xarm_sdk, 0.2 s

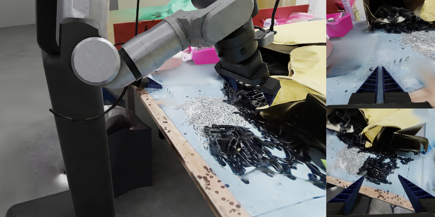R 349 -306 216, 56 17 -81, 28 -96 0, 103. L 309 231 11, 90 -19 -39, -21 -98 -1, 12. Camera -117 -840 556, 33 80 -50, 93 -38 0
right.set_servo_cartesian([348.5, -306.3, 215.6, -179.8, -35.5, 16.2])
right.set_gripper_position(850)
left.set_servo_cartesian([309.2, 231.2, 10.8, -178.3, -67.2, -13.7])
left.set_gripper_position(99)

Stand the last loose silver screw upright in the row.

left.set_servo_cartesian([303.3, 232.0, 12.8, -178.2, -67.2, -13.8])
left.set_gripper_position(92)
